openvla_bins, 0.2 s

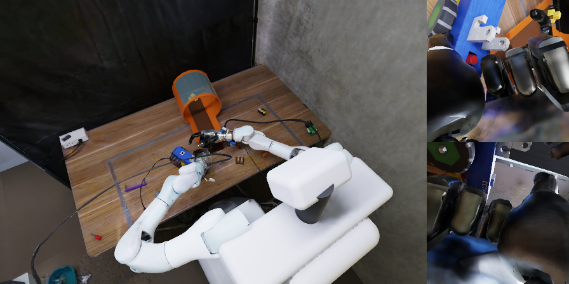R -92 15 1284, -67 33 -66, 74 21 -64, 52, tips 31 -127 246, 34 -190 246, 32 -137 143, 51 -142 133, 63 -143 118. L -85 110 1281, -53 11 84, 58 -68 45, 48, tips -46 137 237, -46 196 237, -17 148 143, 1 156 132, 19 160 122. Camera 1249, 0 -55 -83

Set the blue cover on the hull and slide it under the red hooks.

128 128 128 128 128 128 147 128 128 128 128 128 128 128 128 128 128 128 128 128 128 128 128 130 130 128 128 128 0 128 128 128 128 128 128 128 128 128 128 128 128 128 128 128
